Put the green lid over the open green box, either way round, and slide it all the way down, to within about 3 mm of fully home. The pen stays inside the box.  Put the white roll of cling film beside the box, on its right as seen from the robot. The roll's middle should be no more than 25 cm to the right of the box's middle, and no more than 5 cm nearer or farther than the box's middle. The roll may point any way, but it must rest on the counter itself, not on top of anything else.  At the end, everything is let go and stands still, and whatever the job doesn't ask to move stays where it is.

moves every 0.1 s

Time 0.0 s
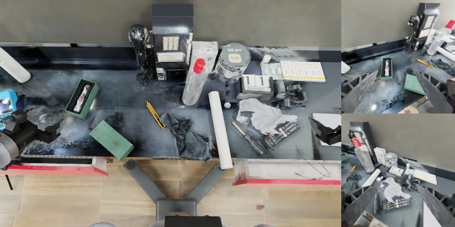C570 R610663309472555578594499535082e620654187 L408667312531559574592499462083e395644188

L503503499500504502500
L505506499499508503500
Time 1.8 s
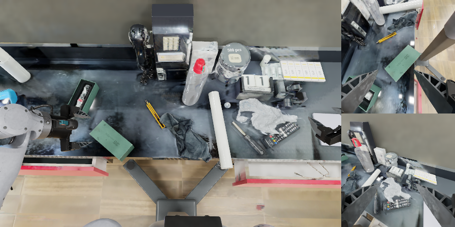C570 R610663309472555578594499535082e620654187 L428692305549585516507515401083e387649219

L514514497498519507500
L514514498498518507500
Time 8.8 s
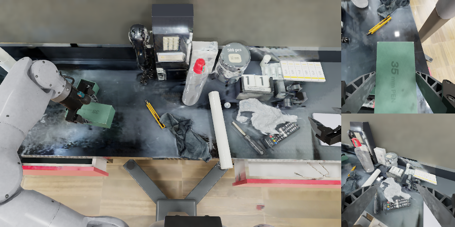C570 R610663309472555578594499535082e620654187 L425703324537592491484497401074e405621256

L480497507500480499490
L481498506500480498490
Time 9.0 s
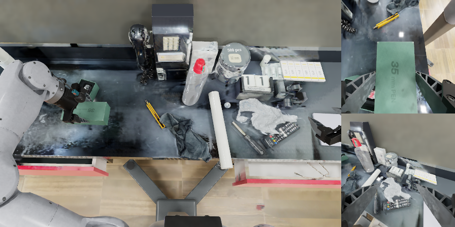C570 R610663309472555578594499535082e620654187 L421703325539592496498497400074e404622254

L481497507500480498490
L480497507500480498490
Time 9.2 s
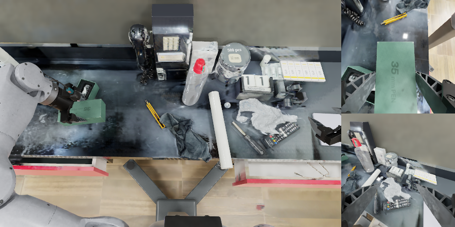C570 R610663309472555578594499535082e620654187 L417703326540592501512496401074e402623253

L480497507500480499490
L480498506500480499490
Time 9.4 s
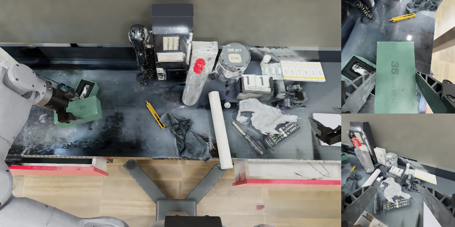C570 R610663309472555578594499535082e620654187 L413704327540592506526495404074e401623251

L481497507500480498490
L480497507500480498490
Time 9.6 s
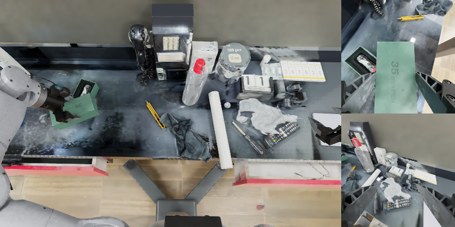C570 R610663309472555578594499535082e620654187 L409704328540591511540493408074e400624249

L480497507500481499490
L480497506500481499490
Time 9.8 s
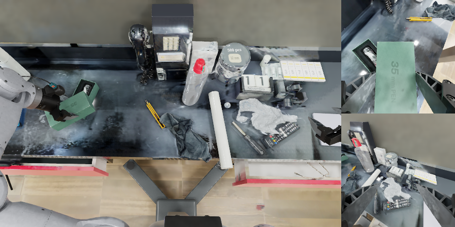C570 R610663309472555578594499535082e620654187 L405704329538591515552492415074e399624248

L480497506501480499490
L480497506501480498490
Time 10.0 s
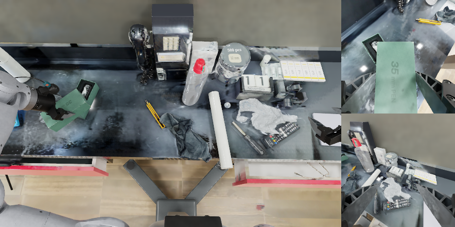C570 R610663309472555578594499535082e620654187 L401703330536591520564492423074e398625246

L481497506500480498490
L480497507500480499490
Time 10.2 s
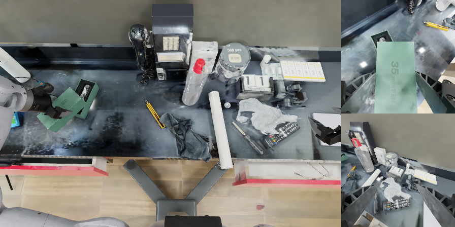C570 R610663309472555578594499535082e620654187 L397704331534591525574491433074e397626244

L480497506500481499490
L482497505500482498490
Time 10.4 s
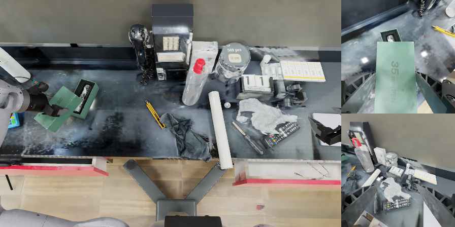C570 R610663309472555578594499535082e620654187 L393704332531591528582490444074e396627243

L484497505500485499490
L487497505501488499490
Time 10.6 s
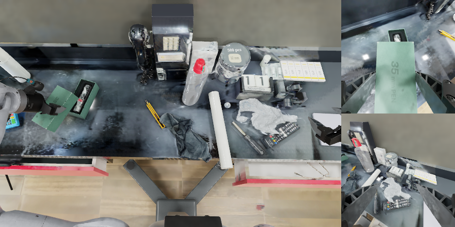C570 R610663309472555578594499535082e620654187 L390704333528591531587489452074e395627242

L493497504501493499490
L494497503501494499490
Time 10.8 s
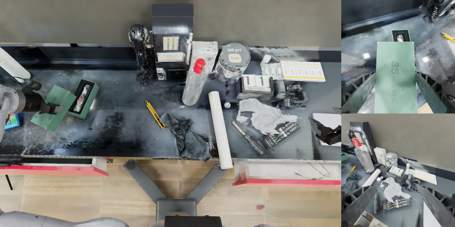C570 R610663309472555578594499535082e620654187 L389704333527591532589488456074e395628241

L493497503500493500490
L494497503501494500490
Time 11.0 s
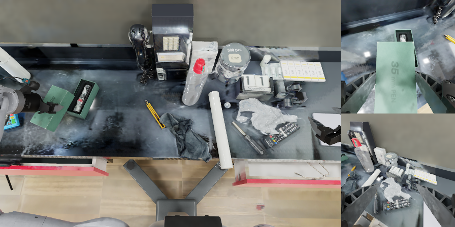C570 R610663309472555578594499535082e620654187 L387704333526591533591489461074e395628241

L495497504501495499490
L496497503501494499490
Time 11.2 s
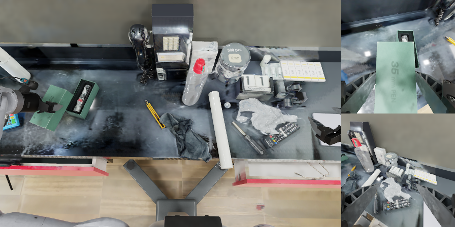C570 R610663309472555578594499535082e620654187 L386704334525591534593488464074e395628241

L494498503500494500490
L496497503501495499490
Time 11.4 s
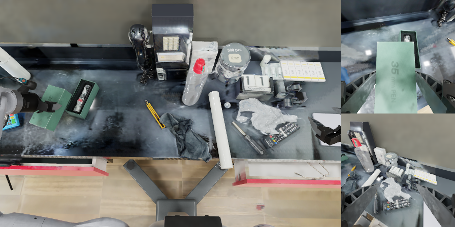C570 R610663309472555578594499535082e620654187 L385704334524591535594488468074e394629240

L497497503
L500497502e502496502
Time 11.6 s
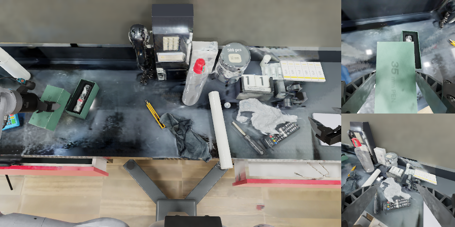C570 R610663309472555578594499535082e620654187 L385704334524591535594487470074e394629240

L501496503e503495502
L499497502
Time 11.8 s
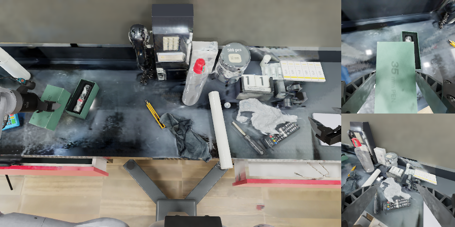C570 R610663309472555578594499535082e620654187 L385703334523591536594488469074e395628240

L500498502
hold
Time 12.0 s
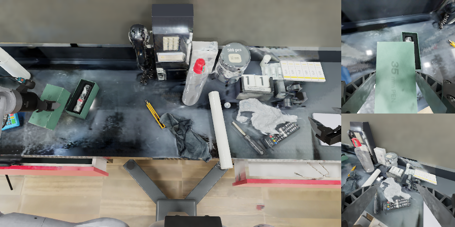C570 R610663309472555578594499535082e620654187 L385703334523590536594488469074e395628240

hold
hold
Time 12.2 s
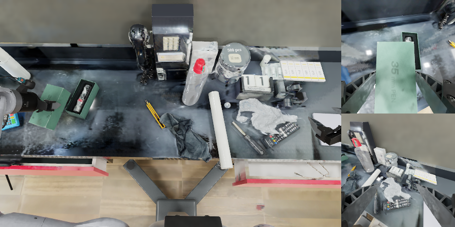C570 R610663309472555578594499535082e620654187 L385703334523590536594488470074e395628240

hold
hold
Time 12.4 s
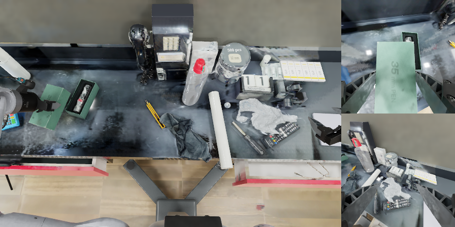C570 R610663309472555578594499535082e620654187 L385703334523590536594488470074e395628240

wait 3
L505501504
L511502509
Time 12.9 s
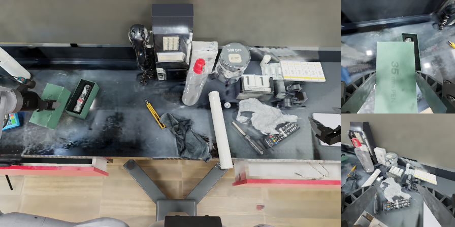C570 R610663309472555578594499535082e620654187 L386703336523590537595488470074e395628241

L521504515
L527506520
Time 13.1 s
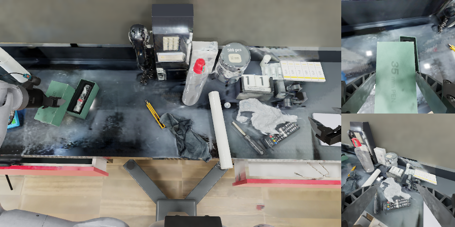C570 R610663309472555578594499535082e620654187 L390703339523590537595488470074e396627244

L530507521
L529508521499501501490
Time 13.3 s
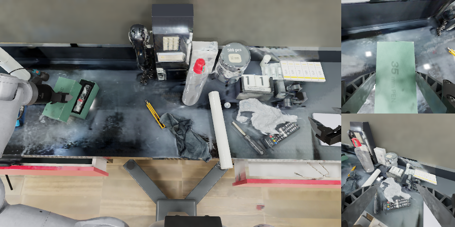C570 R610663309472555578594499535082e620654187 L396704344523590537595488470074e398627247

L527509519e512495522
L523510516e512495520
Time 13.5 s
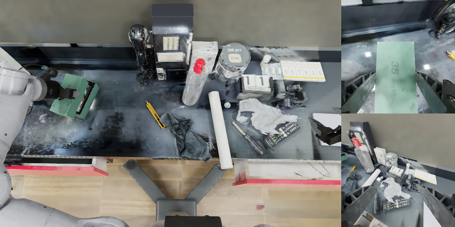C570 R610663309472555578594499535082e620654187 L401706348523590537595488470074e400626251

L513508508
L508505506
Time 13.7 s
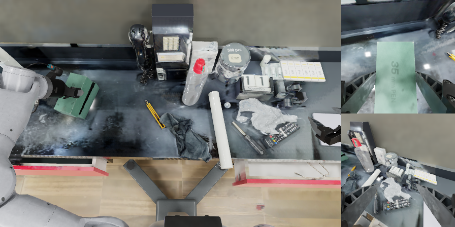C570 R610663309472555578594499535082e620654187 L404707349523590536595488469074e402625253

L508502508
L509501508
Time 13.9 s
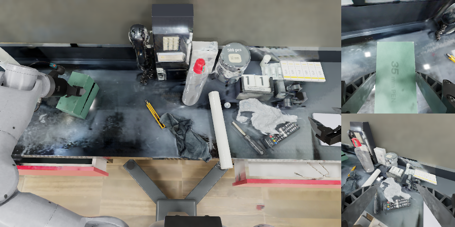C570 R610663309472555578594499535082e620654187 L405707351523590536594488469074e402625255

L508501506
L505503503
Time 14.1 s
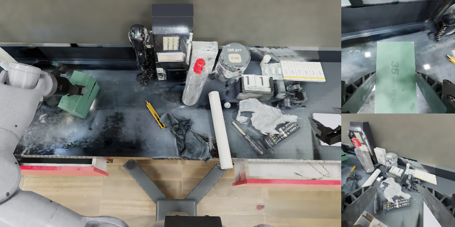C570 R610663309472555578594499535082e620654187 L407708352523590536595489469074e403625256

L504505502e505497506
L503507501500500502490e504496504
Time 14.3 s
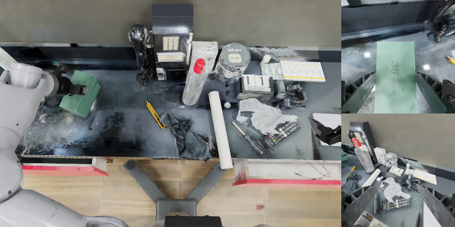C570 R610663309472555578594499535082e620654187 L407709352522590536595489470074e404625257

L501507500500500504490
L502504500
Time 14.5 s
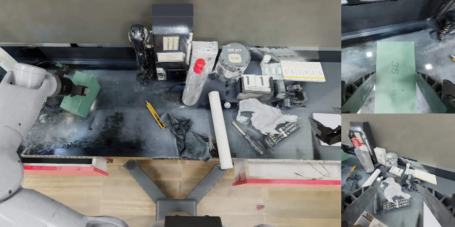C570 R610663309472555578594499535082e620654187 L407710352520591536595491470074e404624257

L502504500500500503490
L502505500500500505490
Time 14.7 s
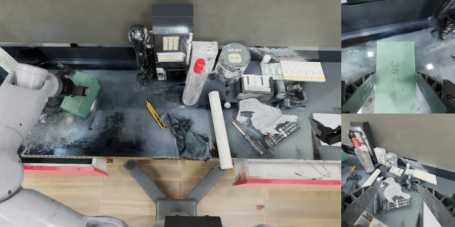C570 R610663309472555578594499535082e620654187 L407711352517591537595494470074e404624257

L503505500499500505490
L503505500499500504490
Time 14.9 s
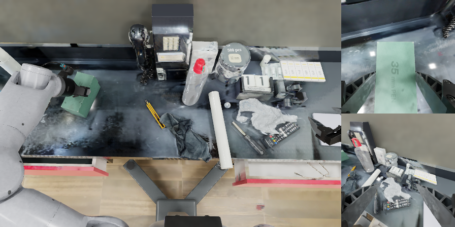C570 R610663309472555578594499535082e620654187 L408712353514592537595497470074e405624257

L503503500
L502502499e504496502
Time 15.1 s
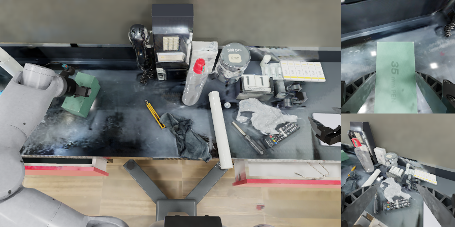C570 R610663309472555578594499535082e620654187 L408712353513592536595499470074e405623258

Le503496502
hold
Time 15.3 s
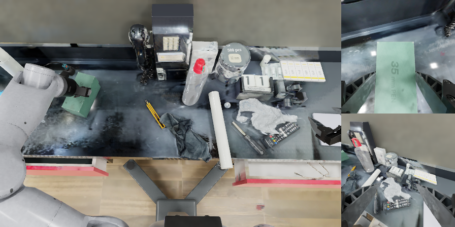C570 R610663309472555578594499535082e620654187 L408712353513592536595499470074e406623258

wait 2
L501504500
L501508500499500501490
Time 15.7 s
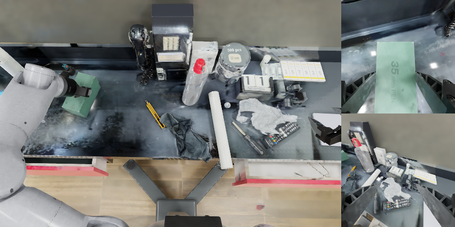C570 R610663309472555578594499535082e620654187 L408713353513592536595499470074e406623258

L501512500
L501513500498500502490
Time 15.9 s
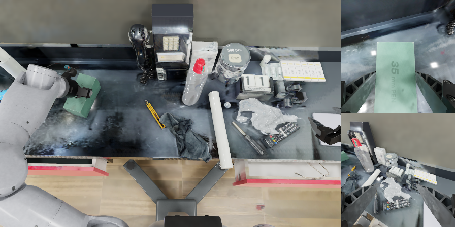C570 R610663309472555578594499535082e620654187 L408715352512593535595499470074e406623259

L500512500
L500510501
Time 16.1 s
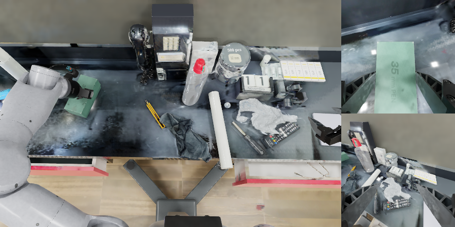C570 R610663309472555578594499535082e620654187 L409717352511593534595500470074e407624260

L500508501
L500507501499500501490
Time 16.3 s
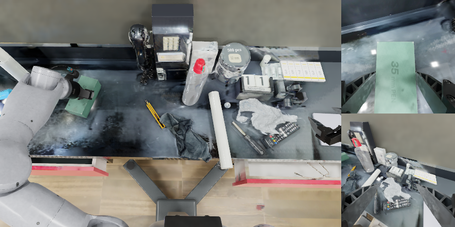C570 R610663309472555578594499535082e620654187 L409719352511593534595500470074e407625261

L500506501
L500506500
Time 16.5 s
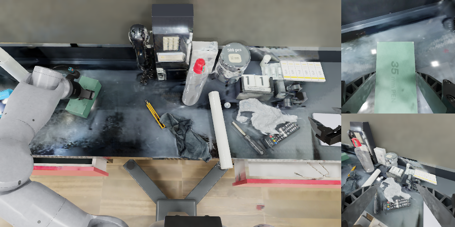C570 R610663309472555578594499535082e620654187 L409720353510594533595500470074e407625262

L499506500
L499505500499500501490
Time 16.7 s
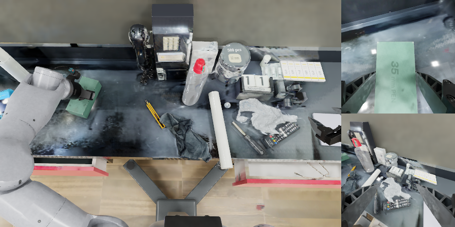C570 R610663309472555578594499535082e620654187 L409721353510594533595500470074e408625262

L500503500499500501514
L500502501500500500509
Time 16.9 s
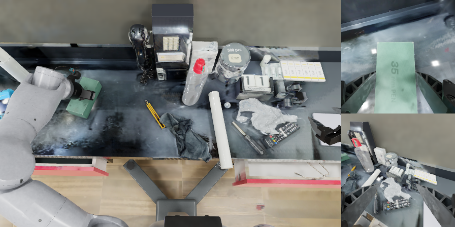C570 R610663309472555578594499535082e620654187 L409721353510594533595501470078e408625263

L499501500500500500508
hold
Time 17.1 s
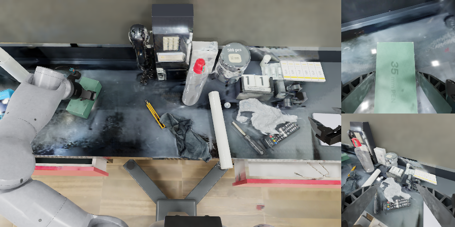C570 R610663309472555578594499535082e620654187 L409721353510594533595501470082e408625263

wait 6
R494504501499501500500 L500489500
R489508501497501499500 L500478500
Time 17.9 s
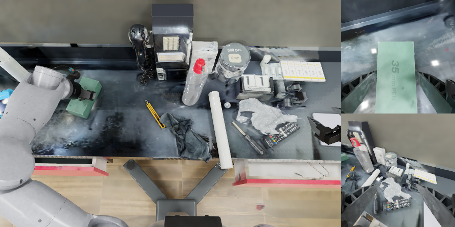C570 R609664310473556578594499534082e620655187 L408719352510594532595500470082e408624262

R483512501496501499500 L499466500
R481513502496501499500e500488500 L497462499
